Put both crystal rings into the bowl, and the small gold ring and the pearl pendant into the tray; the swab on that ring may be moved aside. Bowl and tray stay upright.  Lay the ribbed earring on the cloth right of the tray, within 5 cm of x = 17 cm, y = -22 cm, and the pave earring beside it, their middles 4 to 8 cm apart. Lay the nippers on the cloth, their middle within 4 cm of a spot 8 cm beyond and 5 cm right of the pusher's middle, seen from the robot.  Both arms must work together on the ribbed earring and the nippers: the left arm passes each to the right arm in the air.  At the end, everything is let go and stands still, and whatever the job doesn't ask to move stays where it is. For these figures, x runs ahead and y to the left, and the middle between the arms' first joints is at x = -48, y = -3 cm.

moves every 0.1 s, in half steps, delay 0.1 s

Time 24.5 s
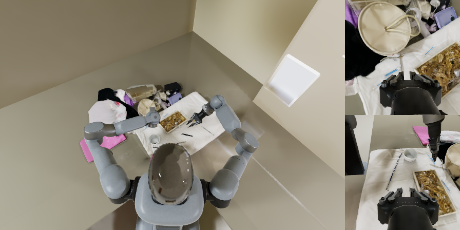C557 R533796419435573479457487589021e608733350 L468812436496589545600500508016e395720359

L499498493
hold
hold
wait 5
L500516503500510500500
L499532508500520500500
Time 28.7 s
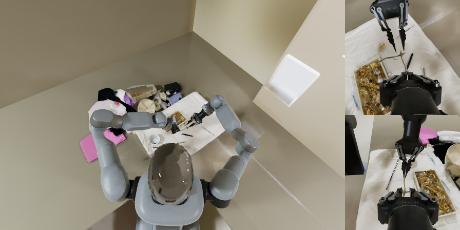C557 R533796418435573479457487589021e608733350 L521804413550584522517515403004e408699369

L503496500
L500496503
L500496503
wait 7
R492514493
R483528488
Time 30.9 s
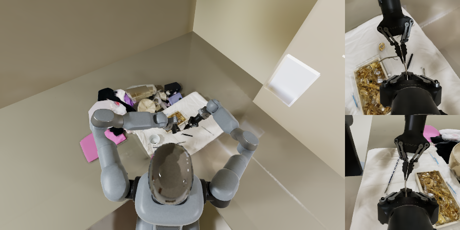C557 R527803416435573479457487589004e609730350 L522804413549584522517515403004e409698369

hold
L499502498500500500514
L499500498500500500511
L499500498500500500508e513472503
Re503476507 Le517464505
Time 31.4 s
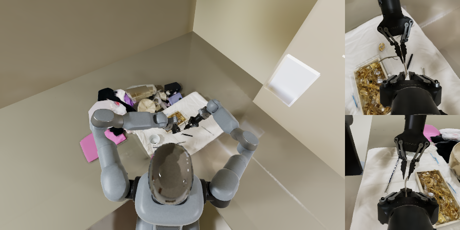C557 R528804416435573479457487589004e609730350 L522804413549584522517515403014e409698369

R519500508500504500497e508474504 L487484497
R545506515499510498497 L477468490
R575510532494526502497 L446458487499496498535
R596514543494536505497 L421458481497494497535e435444455
R617518552492550506497 L394476480495490497526e421454440
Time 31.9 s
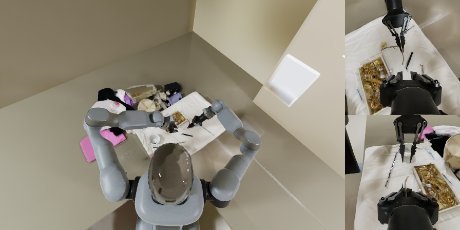C557 R537804420432572485467488594004e612728348 L514797412549584522518515403033e403691364

R624518555489560506497 L386486479493488495508
R627518552489564506497 L378496480492486493500
R625516553491564508497 L384494480491484492500
R624522552489558506497 L384494480491482492500
R623526550489554506497 L385494485491482492500
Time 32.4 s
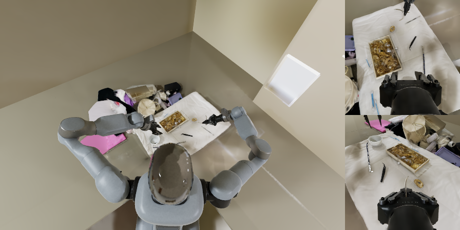C557 R568808434429568517519495598004e621730338 L483794408550583524531508405049e380688345

R605544544494540505497 L387494483491484492500
R589564534495528504497 L386492486494484492500
R548562521497514503497 L404492490497486493500e453528412
R520548512 L420494490496490495500e467528427
R508526509 L451494496496494495500
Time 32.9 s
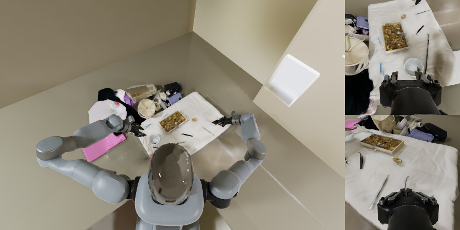C557 R589820442433567532543500590004e618735339 L454794404550583525543501410049e365693322

R503516507 L474492503
R501506504500502500514 L493494503
R497500505500500500513
R495498504500500500510 L507498499
R498498504e502504496 L507498499
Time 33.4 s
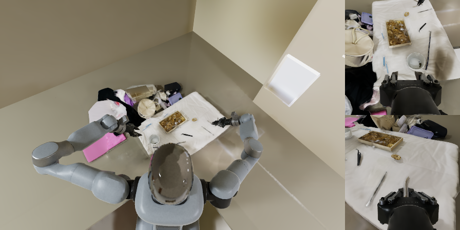C557 R589824443433567532543501590014e615737342 L448793404551583525545500410049e363695316

R498498504 L507496499
R498498504 L506496501
L503498500
hold
hold
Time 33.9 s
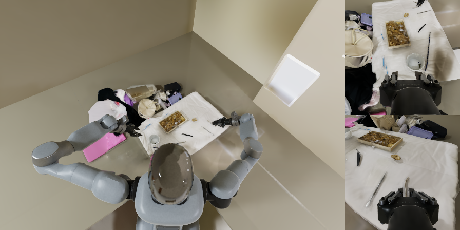C557 R589823443433567532543501590016e615737341 L449793403551582525544500410049e363695316

R507480497
R515460493
R498432488497508497510
R475416484495514494510
R417436482491520492507
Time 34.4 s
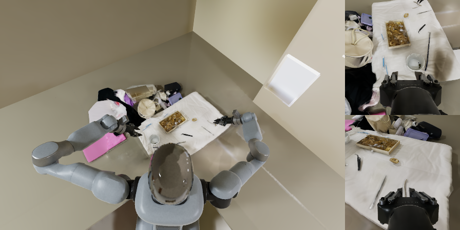C557 R590815442437569534549502587021e621733335 L449793404552582525544500410049e363695316

R378464488487528490500
R350482482483530488500
R354486484482534487500e489522506
R356486487480536485500e482424563
R352486488479538486500
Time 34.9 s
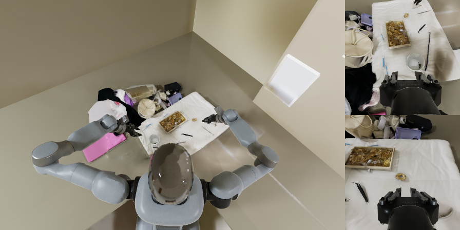C557 R563808441457581540575507566025e627728330 L449793404552582525544500410049e363695316

R375494488474546474500e425332637
R372500485471554470500e389372643
R362510478468554469500e361416640
R352514475468552469500e336450634
R360524476474542474500e339476612
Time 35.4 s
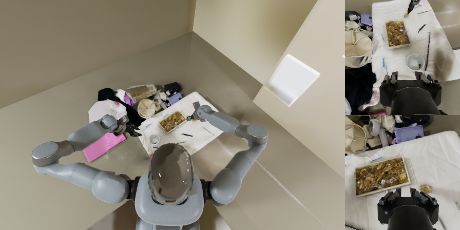C557 R534807441478591536593508536025e612709352 L449793404552582525544500410049e363695316

R377528484482530481500e354496584
R428520499495512491500
R476514512500508497500
R494510505
R494504502
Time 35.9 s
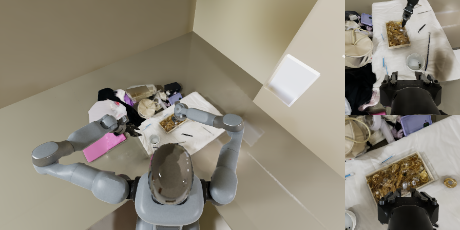C557 R513812438495596528598500519025e588708367 L449793404552582525544500410049e363695316

Re496492501
hold
R499498506
R498498504
hold
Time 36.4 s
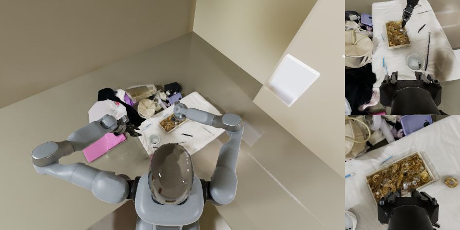C557 R513812438495596529598500518025e587707368 L449793404552582525544500410049e363695316

hold
hold
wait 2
R502514499500496500500
R503526500500490500500
R506540501499492498500
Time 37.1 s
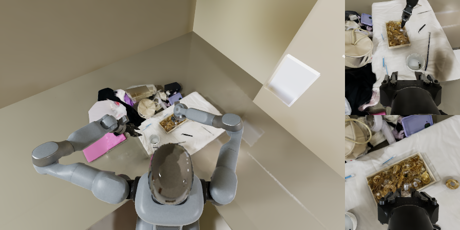C557 R513813439494595530598501520025e586707368 L449793404552582525544500410049e363695316

R505544503e482506507
R501536502e481498508
R504520505
R502510506
R501510504
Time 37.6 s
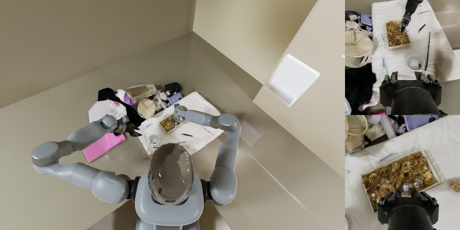C557 R513821440493596529598500522025e583709369 L449793404552582525544500410049e363695316

R500508500500498500494
R502506499500498500494e490482503
R502504499500500500488e490482503
R504500502500500497489
R502500499499500498490
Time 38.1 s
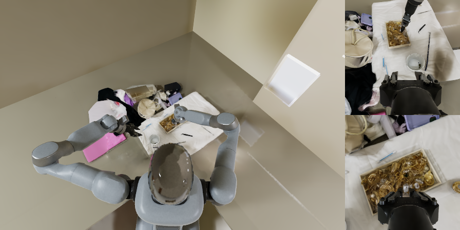C557 R513822440493596529597500523017e582707369 L449793404552582525544500410049e363695316

R502500499500500500492
R502500499500500500495
R502490499500500500495
R502480499500500500504
R500454500
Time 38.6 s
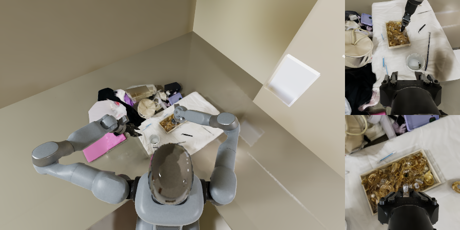C557 R513821440493595529597500522015e582706369 L449793404552582525544500410049e363695316

R499434498
R467434475
R438448445
R408476420
R400494414
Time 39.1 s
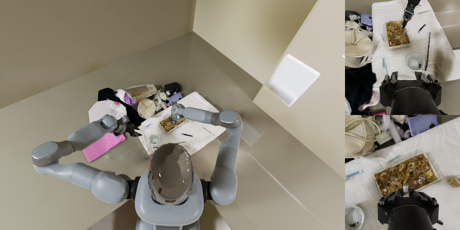C557 R506808433494596529598500521015e582700369 L449793404552582525544500410049e363695316

R399506409e466550512
R400508411e465570510
R395510408
R397506411
R415504422e448560503
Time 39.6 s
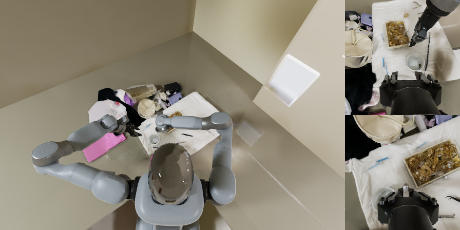C557 R482809412494595529598500522015e572709372 L449793404552582525544500410049e363695316

R429504434e458568498
R450506453
R467500472
R489498493
R495500497
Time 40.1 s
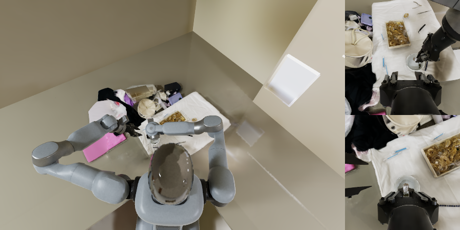C557 R469810401493596529597500523015e563718372 L449793404552582525544500410049e363695316

hold
hold
R497522505
R496542511
R500554513
R501552514e492548491
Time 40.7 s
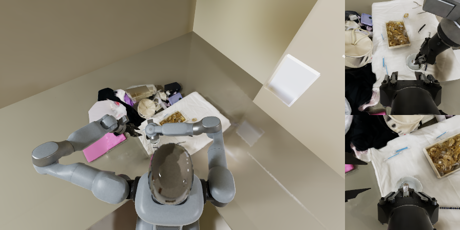C557 R468815402493595529597501522015e562720372 L449793404552582525544500410049e363695316

R500536510e497542490
R500522500
R498508501499498498514
R497504500499498498509
R499502498500498500506
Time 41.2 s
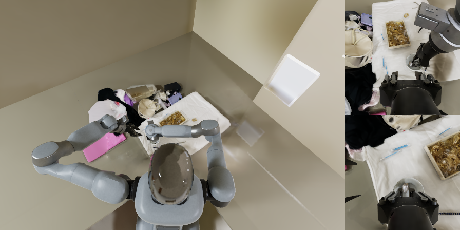C557 R468821404494596529598500522020e561726371 L449793404552582525544500410049e363695316

hold
hold
hold
R503482495
R504464489
R525440506
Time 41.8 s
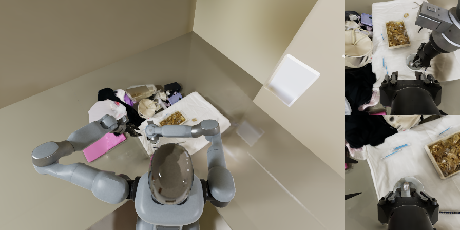C557 R468819403494596528597500523024e562725371 L449793404552582525544500410049e363695316

R549430520500498500500
R577448548500494500500
R588470565501492502500e584478486
R600486576503494500500e583484482
R596488574500494500500
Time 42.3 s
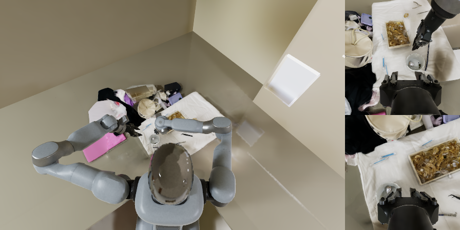C557 R484809412492596528596500528024e577718370 L449793404552582525544500410049e363695316

R597490576500492500500
R602492579502494499500
R604502575502494499500
R600508576500494500500e525416496
R593518564e504410502
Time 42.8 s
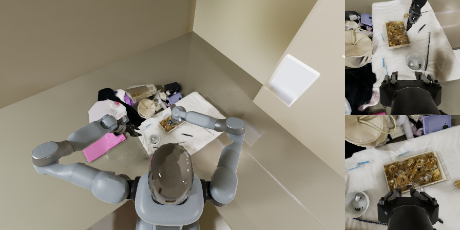C557 R507808430488596526593502536024e591713365 L449793404552582525544500410049e363695316

R587518561503498495500
R552518535
R532514521
R513504510e488478504
R505500503e490478503
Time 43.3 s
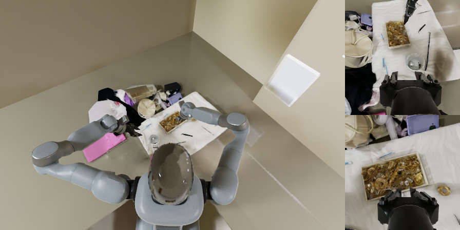C557 R521813439488596526593501538024e592701366 L449793404552582525544500410049e363695316

R499494506
R495496504
R495498504
R495498504
R497498503
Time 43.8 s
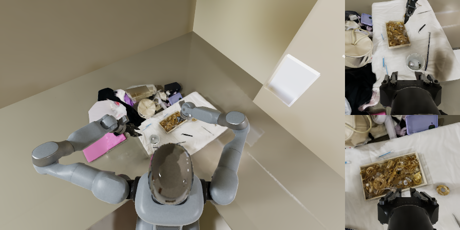C557 R522812439489596526593500538024e591699366 L449793404552582525544500410049e363695316

hold
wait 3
R498512504510500502500
R496526508518500506500
R499544498508500504500e497508503
R498548501501500502500e478504510
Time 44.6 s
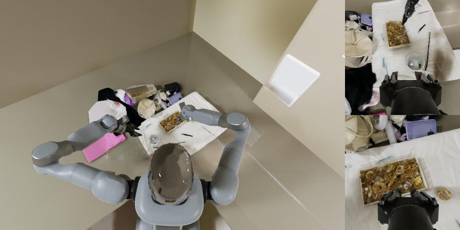C557 R521815441486593534593500537024e592701366 L449793404552582525544500410049e363695316

R499528511
R503518510
R502514506
R500512503e482492507
R501508502500500500494e482484507
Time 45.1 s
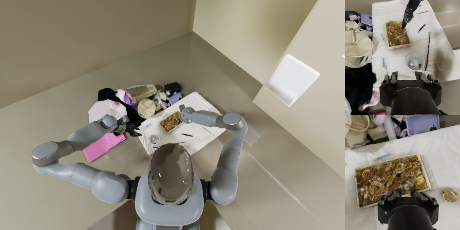C557 R520821443486593535593500538024e589702367 L449793404552582525544500410049e363695316

R503502503500500497494
R504500505502500499488
R501500502500500500489
R503502500500500500491
R503502500500500500492
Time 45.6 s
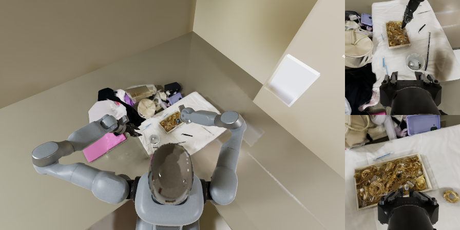C557 R520822443486593535593500538016e586700368 L449793404552582525544500410049e363695316

R503500500500500500495
R503490500500500500504
R502480499
R497448497
R495426494
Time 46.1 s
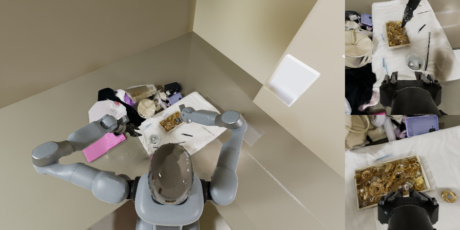C557 R520819443486593535593500537016e587698367 L449793404552582525544500410049e363695316

R460432463500494500500
R431456427500490500500e490458498
R404486400498486501500
R400500398500484500500
R399506394498484501500
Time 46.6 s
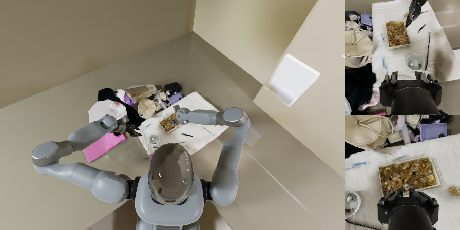C557 R507808430484592535591499542016e586690367 L449793404552582525544500410049e363695316

R399506394498484501500
R402506397498486501500e468538515
R400506395497486500500e468554518
R409506406498490501500
R419504419500492503500
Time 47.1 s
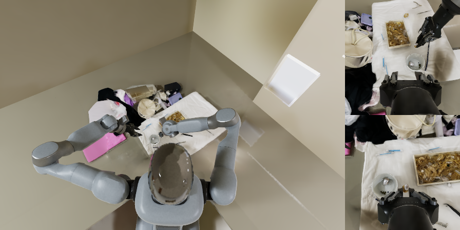C557 R484809406481593532585499552016e578695370 L449793404552582525544500410049e363695316

R450502448e482540507
R472502469e500546503
R487502484
R495500491
hold
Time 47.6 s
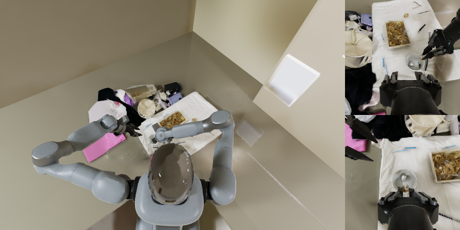C557 R475810396480592532584500554016e573702372 L449793404552582525544500410049e363695316

hold
hold
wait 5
R494514502
R491526505
R488540507e493552501
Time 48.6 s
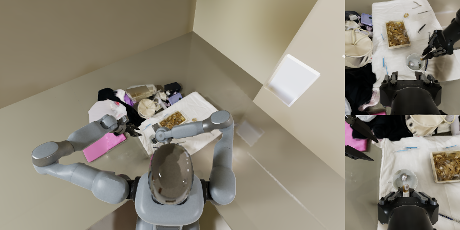C557 R474811396480593532584500554016e573704372 L449793404552582525544500410049e363695316

R487548513e494566499
R489544509
R492530509
R494518505
R497514503e502528496
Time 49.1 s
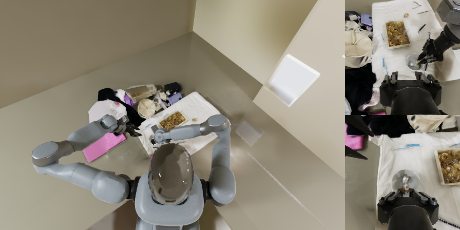C557 R472820399480593532584500554016e571714372 L449793404552582525544500410049e363695316

R497506503500498500514e506528495
R498504501498500501509
R500500503500502500506
hold
hold
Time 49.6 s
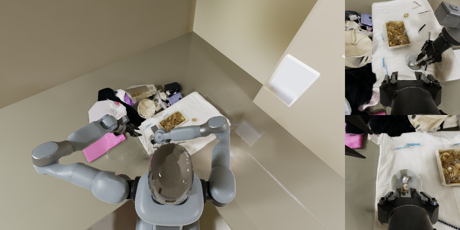C557 R472821399480593532584499555025e572717371 L449793404552582525544500410049e363695316

hold
R502482493
R508462488
R533440506500498500512
R557430526499494498512e567456487
R582448560497492497508e575454481
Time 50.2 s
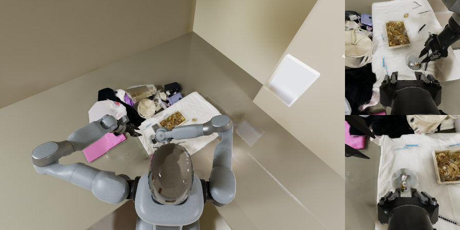C557 R476813398480593530583500556031e577712370 L449793404552582525544500410049e363695316

R588470578496492498500
R601484596499492496500
R601490596498492494500
R601500593496492495500e501402494
R605504598498492494500e480398498
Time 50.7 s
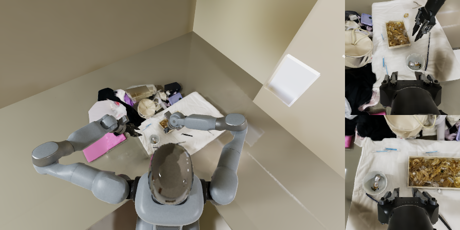C557 R497808416478595523576502565035e590702366 L449793404552582525544500410049e363695316

R597514589501494492500
R580524571501496494500
R551524538
R534518524e478480505
R515508509e480476503
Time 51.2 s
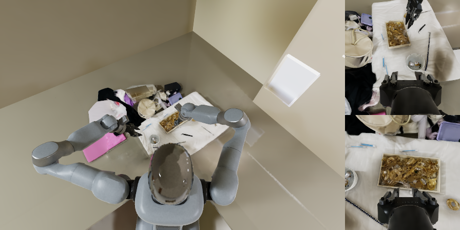C557 R514812432479596521573501568035e588691366 L449793404552582525544500410049e363695316

R510500510
R499496506
R498498504
R498498504
R498498504
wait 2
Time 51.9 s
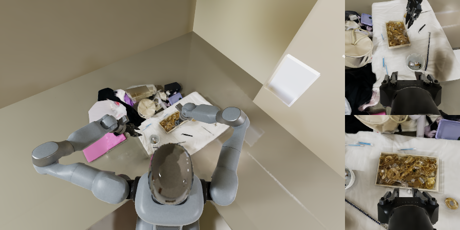C557 R516812433480596521573501568035e585689367 L449793404552582525544500410049e363695316

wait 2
R502516509
R504534515
R503540510
R499536506e466500512
R497522505e463488509
R504514505
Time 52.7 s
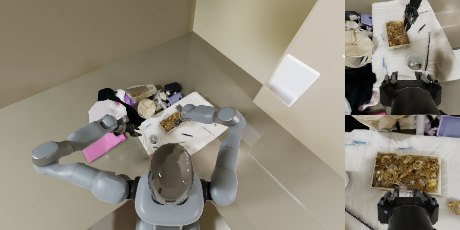C557 R515819435479596521573501568035e581691369 L449793404552582525544500410049e363695316

R504506505
hold
R503502503e484490503
R505502509e481488502
R510500512
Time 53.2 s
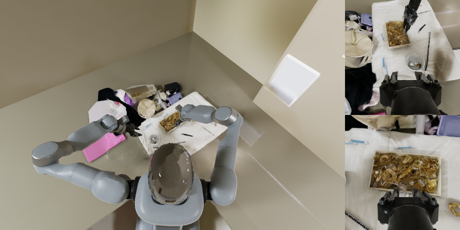C557 R516821436479596521573501568035e578690370 L449793404552582525544500410049e363695316

R509500511
R504500505
hold
hold
hold
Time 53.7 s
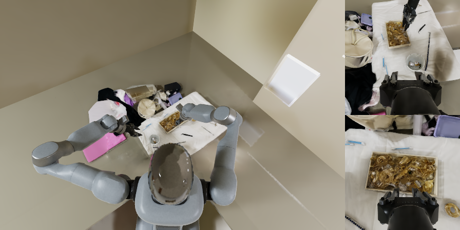C557 R517820438480596521573500568035e577690370 L449793404552582525544500410049e363695316

R495502497500504500500
R486502496500510500500
R485506494500508500500
R488510494
R495510497
R497508500
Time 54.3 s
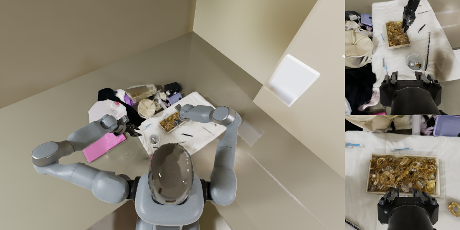C557 R515821438481596523576500565035e576690370 L449793404552582525544500410049e363695316

R498504501500500500494
R498504501500500500494e488496502
R498502501500500500488e488494502
R501500502500500500488
R500498503500500500488
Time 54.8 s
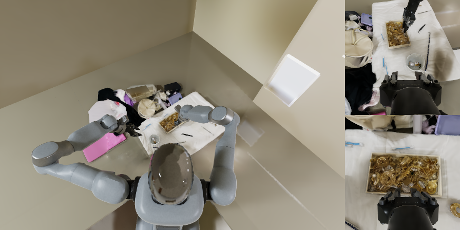C557 R515823438481596522576500565026e574691371 L449793404552582525544500410049e363695316

R500498500500500500488
R500498500500500500489
R500500500500500500494
R500492500500500500494
R499482498500500500494
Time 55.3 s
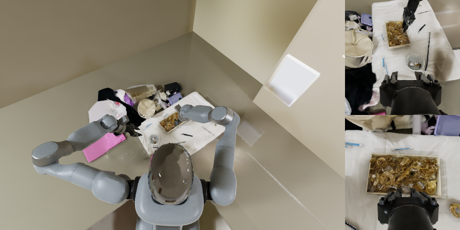C557 R515822438481596523576500565021e574690370 L449793404552582525544500410049e363695316

R506460498500500500504
R513446497
R553454499
R589470495
R620494493
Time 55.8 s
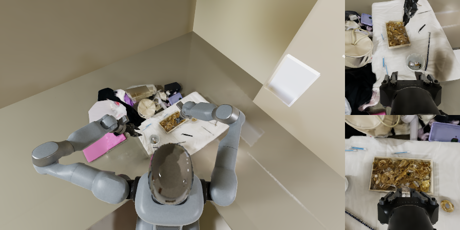C557 R520812438480595523576500565022e579684368 L449793404552582525544500410049e363695316

R621504495
R592528500
R567548507
R529552507
R511544507e477522516
